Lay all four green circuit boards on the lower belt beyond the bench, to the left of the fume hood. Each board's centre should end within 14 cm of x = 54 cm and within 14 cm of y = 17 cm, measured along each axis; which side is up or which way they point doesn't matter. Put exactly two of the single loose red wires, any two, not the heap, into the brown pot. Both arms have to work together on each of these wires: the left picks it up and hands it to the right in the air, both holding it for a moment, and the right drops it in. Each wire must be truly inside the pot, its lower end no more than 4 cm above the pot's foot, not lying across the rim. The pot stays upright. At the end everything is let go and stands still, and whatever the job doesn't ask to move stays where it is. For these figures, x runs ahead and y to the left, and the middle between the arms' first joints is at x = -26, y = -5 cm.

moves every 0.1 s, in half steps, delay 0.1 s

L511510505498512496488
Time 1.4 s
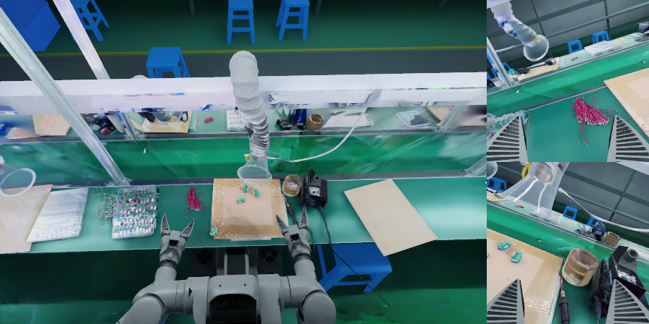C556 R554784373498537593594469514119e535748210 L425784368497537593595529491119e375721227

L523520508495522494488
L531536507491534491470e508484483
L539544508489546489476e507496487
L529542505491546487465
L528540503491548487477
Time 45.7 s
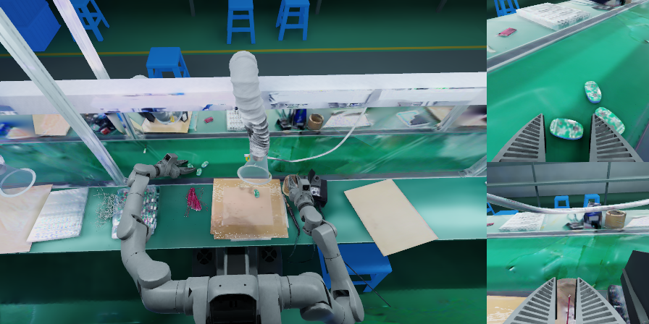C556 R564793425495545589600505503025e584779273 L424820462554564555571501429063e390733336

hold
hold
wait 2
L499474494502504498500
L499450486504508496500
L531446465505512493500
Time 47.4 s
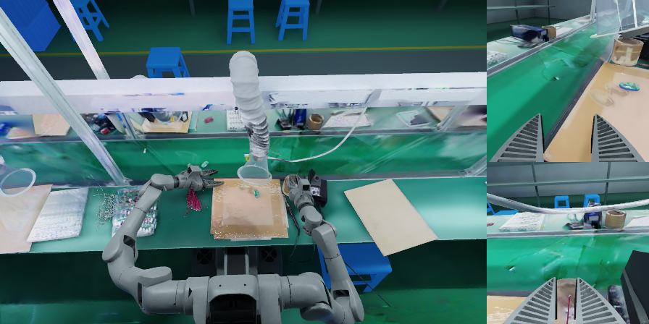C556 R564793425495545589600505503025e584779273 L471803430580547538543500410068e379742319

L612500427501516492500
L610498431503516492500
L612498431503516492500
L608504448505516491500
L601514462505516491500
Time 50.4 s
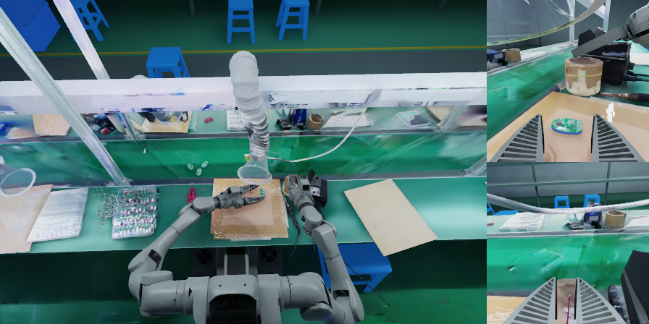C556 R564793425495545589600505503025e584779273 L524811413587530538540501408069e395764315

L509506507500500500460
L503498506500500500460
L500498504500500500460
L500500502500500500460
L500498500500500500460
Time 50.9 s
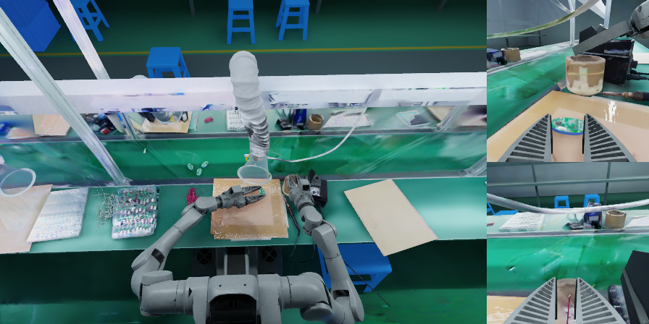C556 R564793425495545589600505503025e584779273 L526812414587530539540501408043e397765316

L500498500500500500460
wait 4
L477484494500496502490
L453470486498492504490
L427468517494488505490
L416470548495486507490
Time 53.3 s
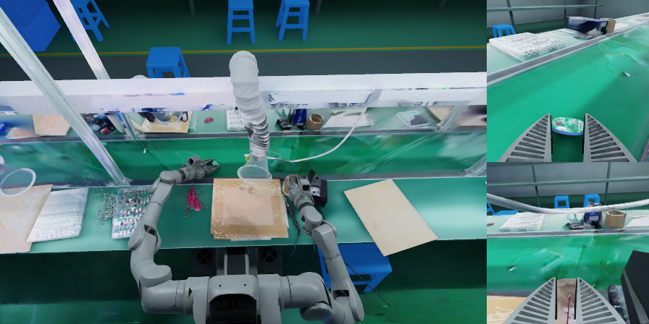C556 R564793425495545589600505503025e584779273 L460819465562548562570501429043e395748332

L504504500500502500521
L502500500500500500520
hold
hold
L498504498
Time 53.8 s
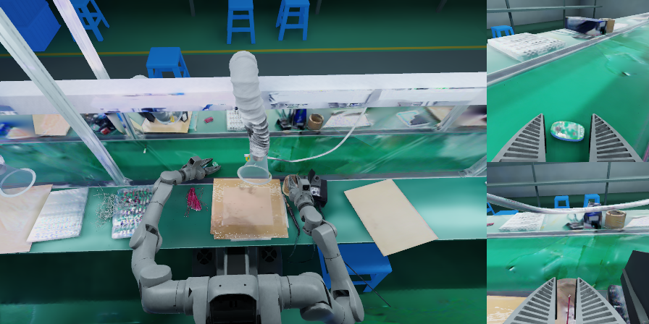C556 R564793425495545589600505503025e584779273 L460819465563548562570501428062e396748333

hold
hold
hold
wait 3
R501482488 L493472495
R502466476 L487446487
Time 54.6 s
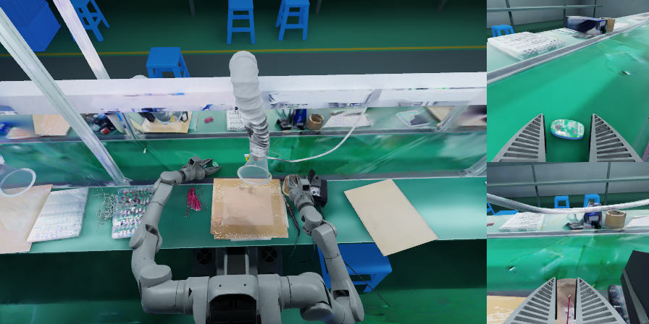C556 R565791424495545589600506503025e584779272 L460818464563548562570501428062e393748330

R502460454 L467422469
R502458436 L453410452
R500472440 L453432454
R497488452 L464460463
R497500472 L484484479
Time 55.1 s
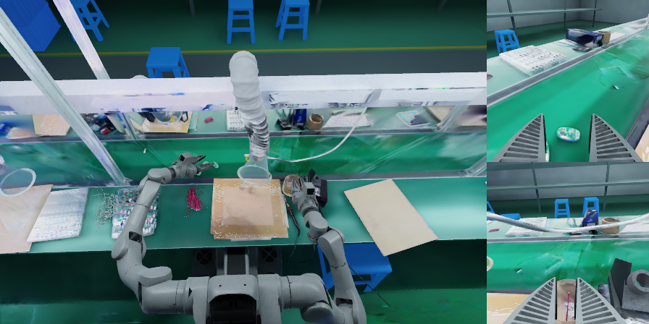C556 R566782414495545589600505503025e584778268 L452800457563547562570501429062e383745322

R499506488 L497496490
R502506496 L504500496
R502504498
hold
hold
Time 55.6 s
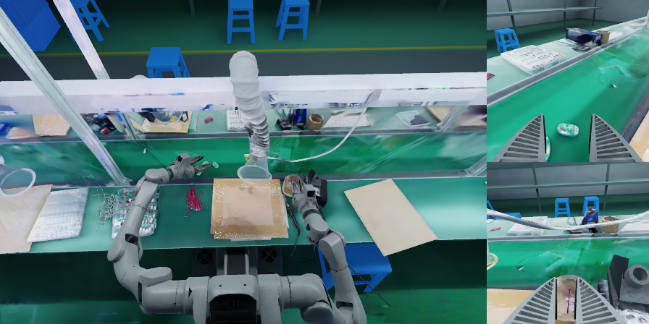C556 R565782412495545589600505503025e584778265 L450799455563548562570501428062e381744320

hold
hold
hold
hold
hold
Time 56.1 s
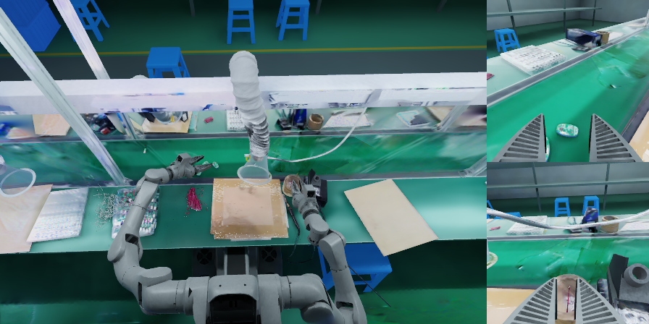C556 R565782411495545589600505503025e584778265 L450799455563548562570501428062e381744320

hold
hold
hold
hold
hold
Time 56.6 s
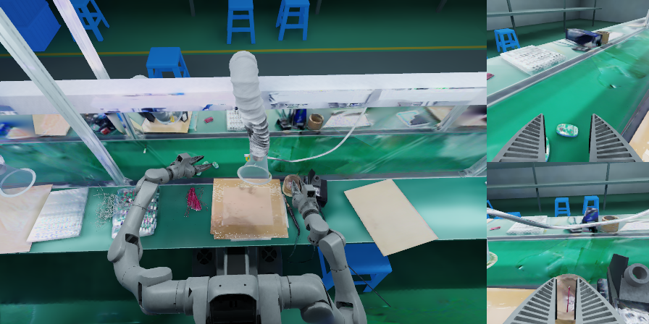C556 R565782411495545589600505503025e584778265 L450799455563548562570501428062e381744320

done
